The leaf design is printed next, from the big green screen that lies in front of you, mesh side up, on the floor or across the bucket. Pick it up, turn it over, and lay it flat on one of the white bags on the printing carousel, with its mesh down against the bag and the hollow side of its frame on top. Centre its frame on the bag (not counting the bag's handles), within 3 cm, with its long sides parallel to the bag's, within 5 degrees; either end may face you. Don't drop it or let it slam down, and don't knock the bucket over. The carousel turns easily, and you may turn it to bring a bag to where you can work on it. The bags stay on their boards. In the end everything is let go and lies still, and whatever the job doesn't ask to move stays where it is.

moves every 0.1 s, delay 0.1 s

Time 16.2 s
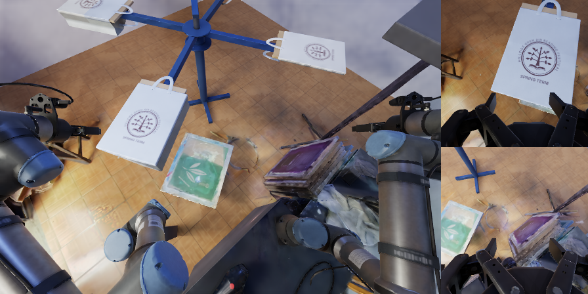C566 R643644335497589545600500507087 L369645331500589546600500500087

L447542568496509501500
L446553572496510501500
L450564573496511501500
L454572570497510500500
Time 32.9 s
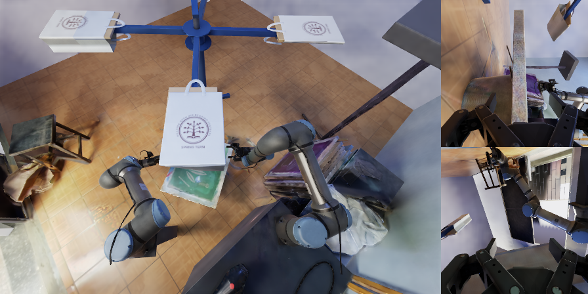C566 R510783362402482496509475403087 L387855379596504528503400501087

R501597463464512500500
R509593461467511499500
R516587460469511498500
R522581460472511498500
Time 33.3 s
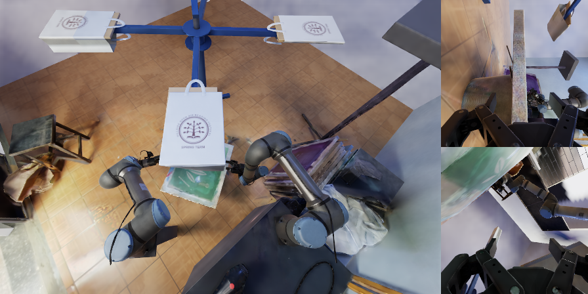C566 R511818349403485518495436424087 L387855379596504528503400501087

R524571462476510497500
R525562465480509497500
R524551470484508497500
R522541475487507498500
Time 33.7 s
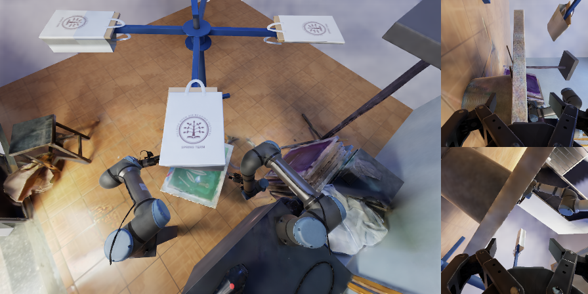C566 R519843335406496533485417447087 L387855379596504528503400501087

R517528482491505498500
R510517488494503499500
R504507495
R501503497
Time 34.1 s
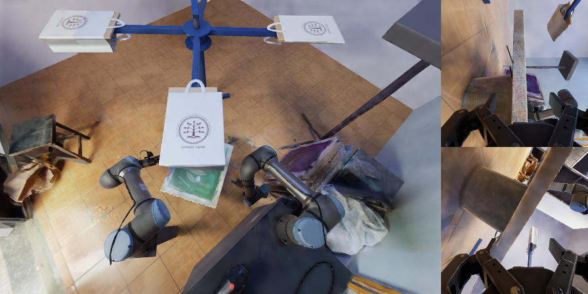C566 R525853330408502539480412457087 L387855379596504528503400501087

hold
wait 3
R495501501495500502500 L504501501
R491502503490500504500 L509501502
R486503504485499506500 L514501503
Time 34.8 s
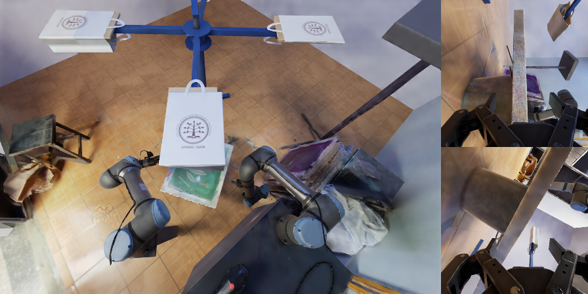C566 R525853329408502539480411459087 L387855379596504528503400501087

R485503505484499507500 L515501503
R488501505487499506500 L510499504
R488501505488500505500 L509499505500501500500
R487502504487499505500 L511498505
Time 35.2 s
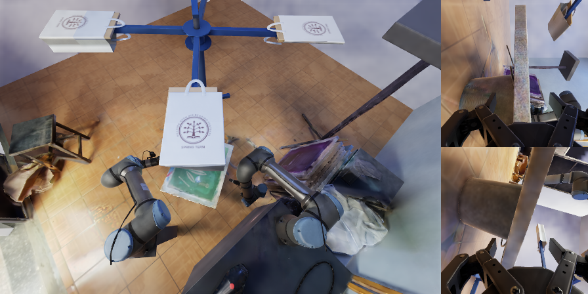C566 R520855331408502538489403478087 L393856379596503528503400501087

R485502505487499505500 L512499505
R486501505488498505500 L513500503500501500500
R486501505489498504500 L511499505
R486501505489498505500 L512499505
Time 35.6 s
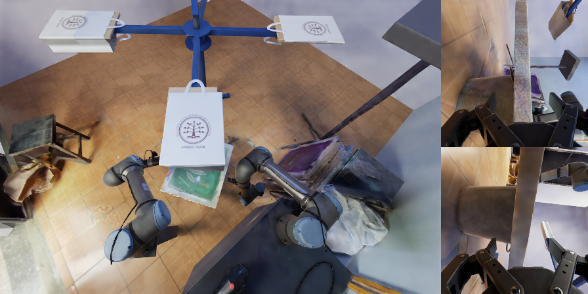C566 R515855332407503536495400493087 L397856380596503527503400501087

R487500504494498503500 L512499503500502500500
R488499503498498501500 L510498504
R490500502 L509498504
R490499504500498500500 L509500502
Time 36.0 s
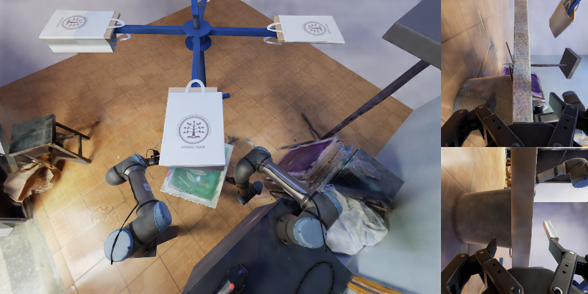C566 R511856333406502534498400500087 L401856382597503525503400501087

R493499503 L507500502
R493499503 L505499502500501500500
R494499503500498500500 L505498503
R492499503 L506499502
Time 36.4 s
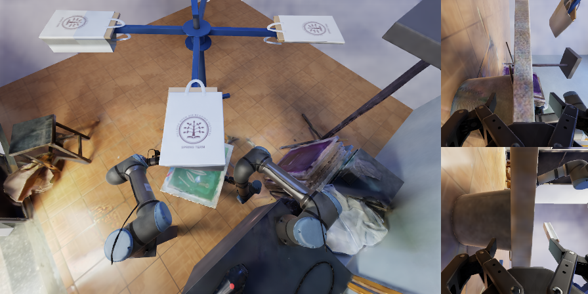C566 R509856334405502532498400501087 L403856382597503524503400501087

R493499502 L507500501500501500500
R494499502500499500500 L505499502
R495499503 L505499502
R496499502 L504499501
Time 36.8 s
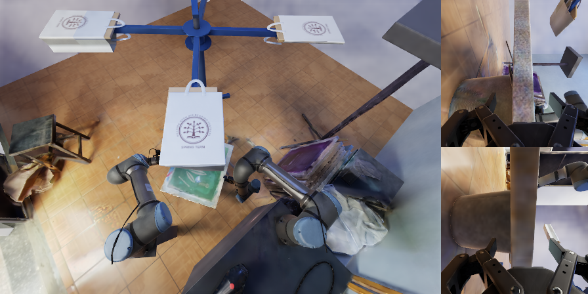C566 R506856334405503530498400501087 L405856382597503523503400501087

R496499502500499500500 L504499502500501500500
R496499502 L503499502
R495499502 L503499503
R497499502500499500500 L504500500
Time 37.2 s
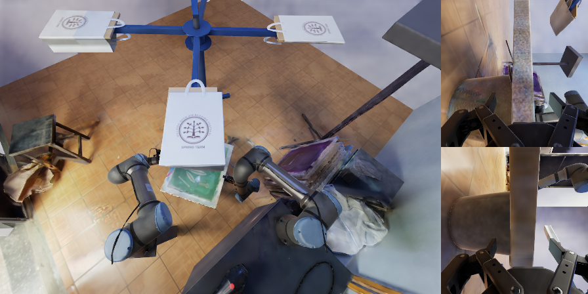C566 R505856335404503529497400501087 L406856383597503523503400501087

R496499502 L504500501
R496499502 L504500501500501500500
R497499503 L503499502
R497499502500499500500 L503499501
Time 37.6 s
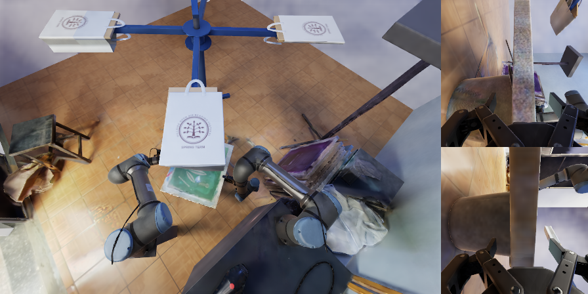C566 R504856335404503528497400501087 L407856383597503522503400501087

R496498502 L503500501
R496498502 L503499502
R497499502501499500500 L503499502
R497499502 L503499501500501500500
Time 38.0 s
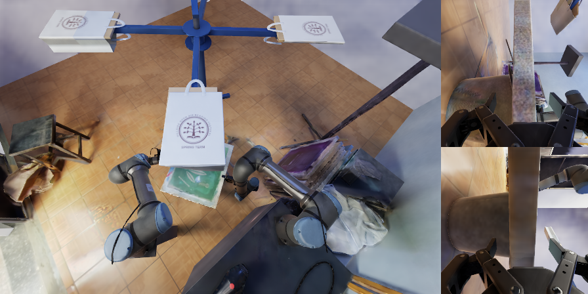C566 R503856335404503527497400501087 L408856383598503522503400501087

R496499501 L502499502
R498499501500499500460 L501498502501501500460
R498499501500499500460 L502500500500501500460
R499499501500499501460 L501500501500501500460
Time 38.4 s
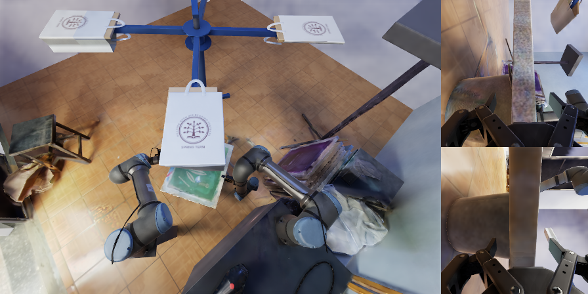C566 R502856335404503527497400501087 L408856383598503521503400501087

R500499502500500501460 L501500501500500500460
R500499502500500500460 L501500500501500500460
R501500500500500500460 L501499500500500500460
R500499500500500500462 L499498502500500501461
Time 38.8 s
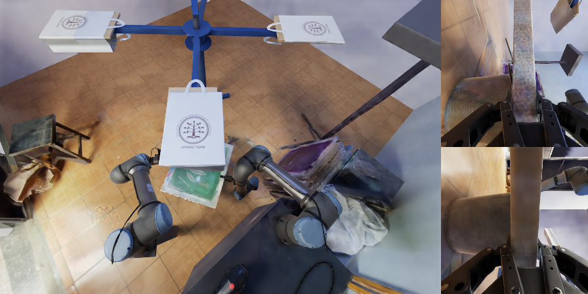C566 R502856336403502526498400501038 L409856383598503521502400501038

R500500500 L500500500
R500500500 L500500500500500500500
L500499499
R500500500500500500514 L500499499500500499514
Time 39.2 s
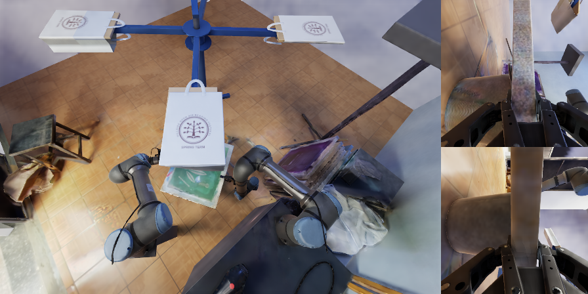C566 R502856336403502526498400501036 L409856383598503521503400501036

hold
hold
R500500500500500500496 L500500500500500500496
R500500500500500500486 L500500500500500500486
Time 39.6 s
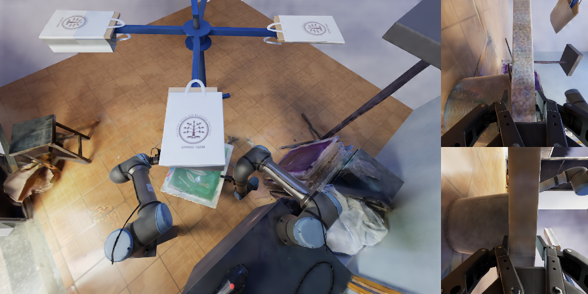C566 R503856336403502526498400501050 L409856382598503521502400501050

R500500500500500500486 L500500500500500500486
hold
hold
R500498500500500500464 L500497499500500500464
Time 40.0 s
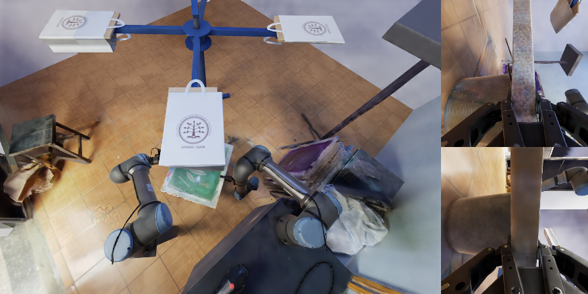C566 R503856336403502526498400501036 L409856382598503521502400501036

R500495500500500500464 L500495500500500500464
R500489500500500500464 L500489500500500500464
R499484501 L499485502
R499477501 L499477502
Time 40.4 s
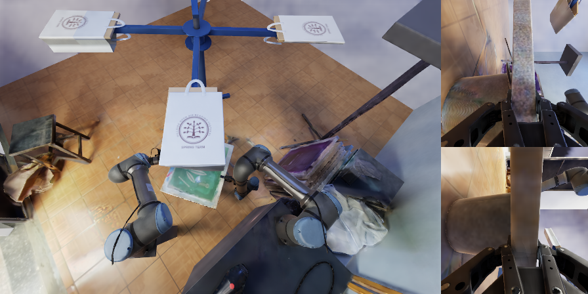C566 R503854335403503526497400501036 L409854382598502521502400502036

R499474501 L499473502
R499472501 L499471502
R499473501 L499473502
R499482501 L499482502
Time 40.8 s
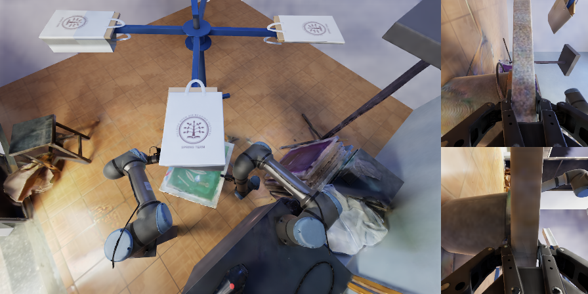C566 R503845335403503526497400501036 L409845382598502521502400502036

R499491501 L499491502
R499499501 L499498502
L499498502
L499498502
L500499501
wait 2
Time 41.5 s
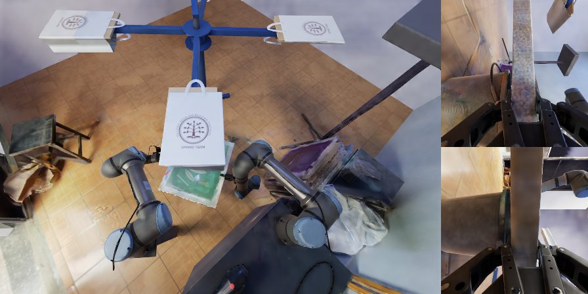C566 R503842335403503526498400501036 L409842382598503521502400501036

hold
R502492501498501500490 L503493503498501500490
R504484501497501501490 L507487506497501501490
R507470502494502501490 L511475510494502501490
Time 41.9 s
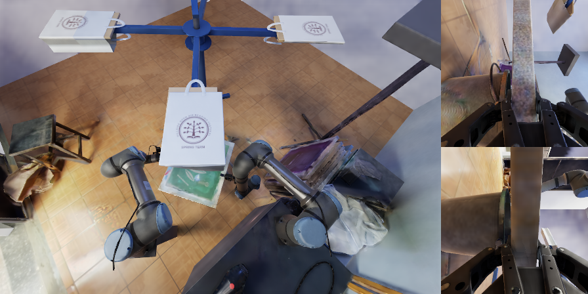C566 R503841335404503526498400502036 L410841383598503520503400502036

R509462503493503502490 L513469511493503502490
R508446502491503502490 L511454509491503502490
R506438501490502503490 L508445505490502503490
R501432497490500504490 L500438495490500504490
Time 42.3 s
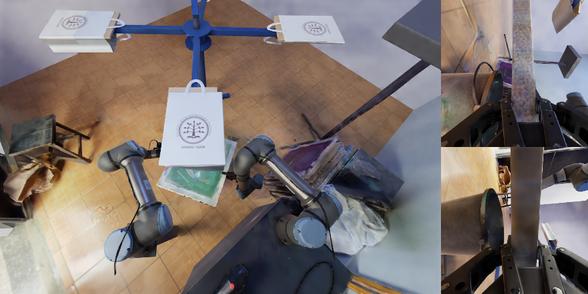C566 R505826336404503529500401511036 L414828386598507517505401511036

R497433494490499504490 L495438488490499504490
R492434488489497504490 L487441476489497504490
R489435485488496503490 L482444470488496503490
R488438479486495503490 L480451460486495503490
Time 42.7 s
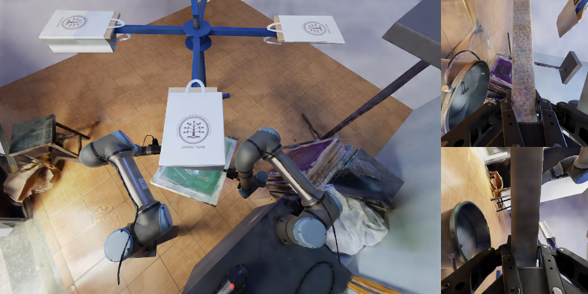C566 R504801333404502527505403524036 L412806381597514517510403524036

R488439475484495502490 L479456455484495502490
R492457479487496502490 L485472463486496501490
R495474486491498501490 L491485475490498500490
R498488492494499500490 L496495485494499500490
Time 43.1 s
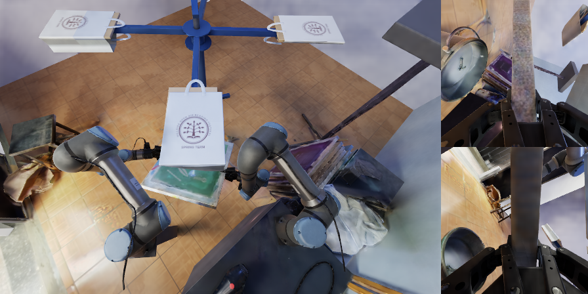C566 R500782326402503521506409540036 L405792367596520519510409541036

R498487491494499500490 L496494484494499500490
R499487492493499500490 L496494484494498501490
R498487491493499500490 L496494484493498501490
R498487492493499500490 L496495485493498500490
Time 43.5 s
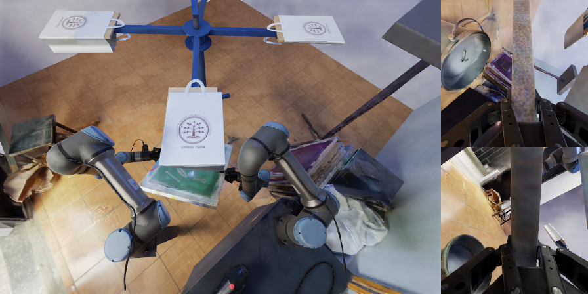C566 R500778323402504519505412547036 L404790362596522520510413547036

R498490493495499500490 L496496488495499500490
R499491493495499500490 L497497487494499500490
R499490492494499500490 L497497485494499500490
R500489490493499500490 L498497483492499500490
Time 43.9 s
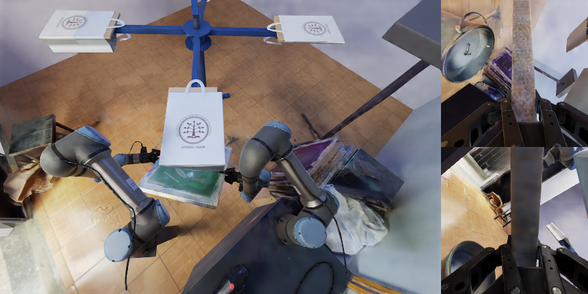C566 R499774320402506518505416553036 L403788357595524519510416554036

R500488490493499500490 L498497483493499500490
R500489491493499500490 L498497484492499500490
R499489491492499500490 L497497483493499500490
R499491493494499500490 L497497486494499500490
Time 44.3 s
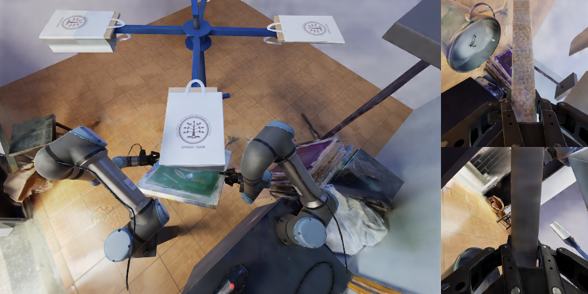C566 R499770317402507516504420560036 L402787351595526518509421561036

R500491492494499500490 L498498486494499500490
R500492492493499500490 L498498485493499500490
R500491491492499500490 L498498483492499500490
R500491491492499500490 L498498483492499500490
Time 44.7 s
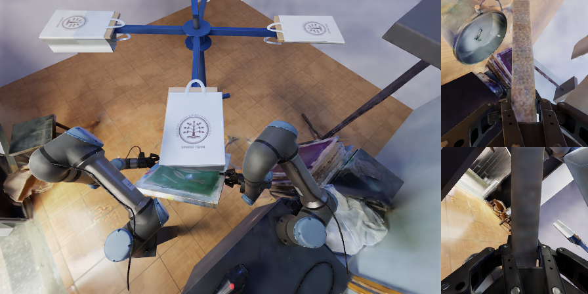C566 R498766314401508514504426567036 L401786346595527517509427567036

R501491491493499500490 L499499484493499500490
R500491491492499500490 L499498483492499500490
R500493493494500500490 L498499487494499500490
R500493493494500500490 L499498487494499499490
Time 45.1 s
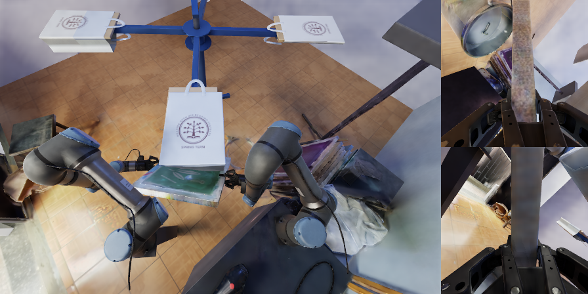C566 R498763311401509512503432573036 L401786340595529515509433574036

R501493493494500500490 L499499486494499499490
R501492493492499500490 L499498483493499500490
R501492492492499499490 L499498483492499500490
R500492492492499499490 L499498483492499500490
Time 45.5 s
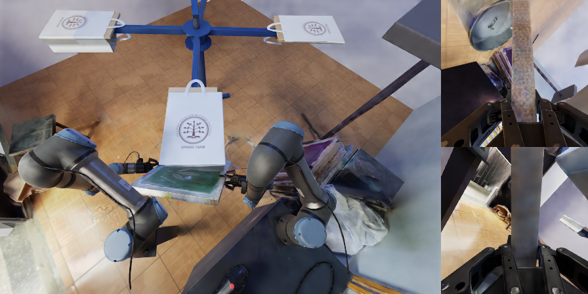C566 R498760309401509511503438579036 L401785335594530514508439579036

R500491491493499500490 L499498483492499499490
R501494494494500500490 L499499488494499500490
R501494494494500500490 L500499488494500500490
R501494494494500499490 L499498487494499500490
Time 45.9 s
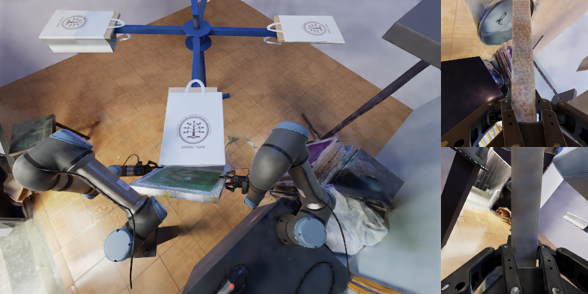C566 R498757307401510510502445583036 L401785330594531512507446584036

R501493492493499500490 L499498483493499500490
R501493492493499500490 L499498483493499500490
R501493492492499500490 L500498483492499500490
R501492492492499499490 L499497483492499500490
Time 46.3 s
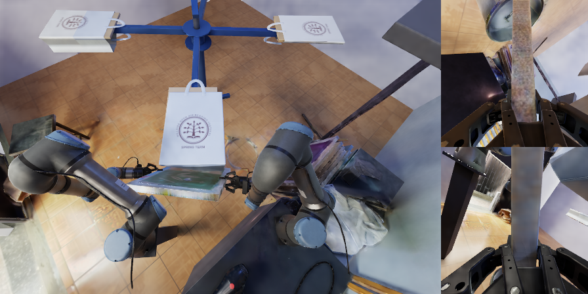C566 R498755304401511508502452588036 L400784324594532510507453588036

R501495494494500499490 L499498487494499500490
R501495494494500500490 L499497488494500499490
R501495494494500500490 L500497487494500499490
R501492493492499500490 L500496483493499500490
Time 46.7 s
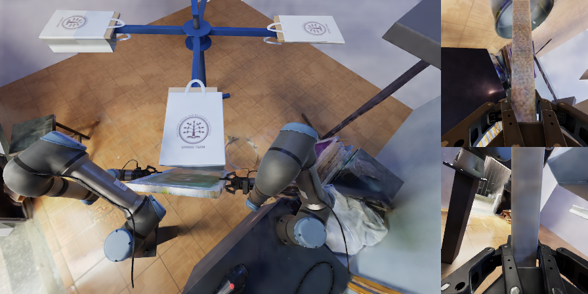C566 R498752302401512507502459591036 L400783319594532508506460592036

R501492493492499499490 L500497483493499500490
R501493493492499500490 L500496483493499500490
R501493492493499500490 L500496484492499500490
R501495493494499500490 L500496486494499500490
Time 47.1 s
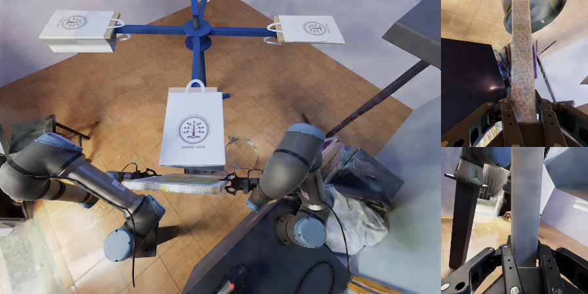C566 R498749300401512505501468595036 L400782314594533505505468595036

R501493494494499499490 L500496487494499500490
R501494494494500499490 L500495486494500499490
R501492493493500500490 L500494484493499500490
R501493493493500500490 L499494484493499500490
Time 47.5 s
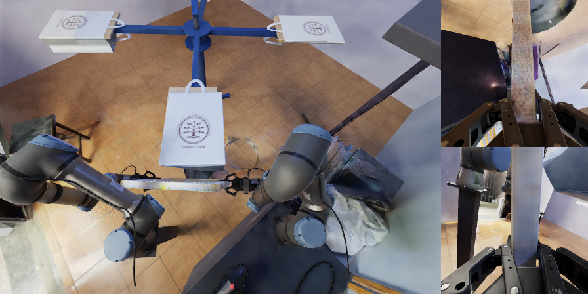C566 R498747298401513503500475597036 L400780309594533503505476597036

R501491494493499500490 L500493484493499500490
R501492494493499500490 L500493484493499499490
R502493494493499500490 L500494485493499500490
R502481490487499500490 L499481472487499500490
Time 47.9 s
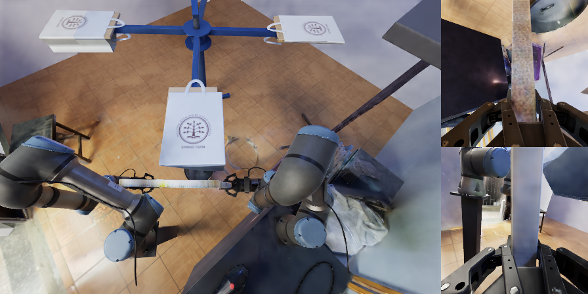C566 R498744296401513502499483599036 L400778303594533502504484599036

R501468486482498500490 L498468460482498501490
R500454485481498501490 L497451456481498501490
R500451488484498501490 L497446464484498502490
R500447494488498502490 L497438476488498502490
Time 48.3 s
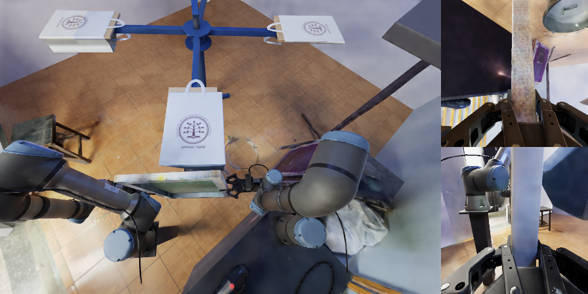C566 R498732292401512497498503600036 L400765290594534496502504600036

R501445497490498502490 L497436483490498502490
R502445502493499503490 L497434493494499503490
R503445503495500503490 L499433497495499503490
R505446505496500503490 L500433502496500504490
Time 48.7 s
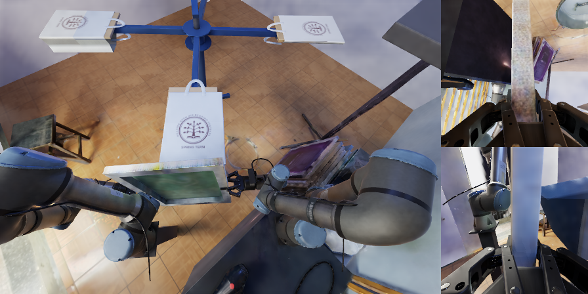C566 R499712291400508494495514599036 L399742284593536494500515599036

R507446506496501503490 L501433505496500504490
R509448508495501504490 L504434508495501504490
R510450508495502504490 L505435510495501504490
R512452510494502504490 L506435512494502504490
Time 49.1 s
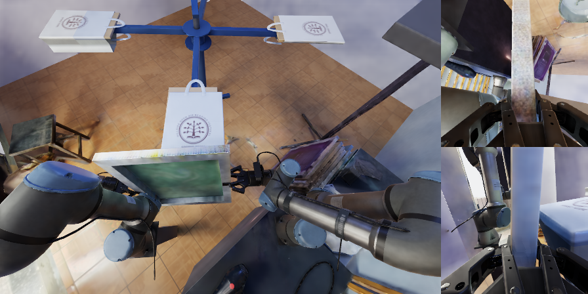C566 R501693293400503495496519598036 L400717286591540491500521598036

R513452511493502504490 L507434513494502504490
R515454514491502505490 L509435516492502505490
R515454516490502505490 L510436518491502505490
R516457520488502504490 L511438522488502505490
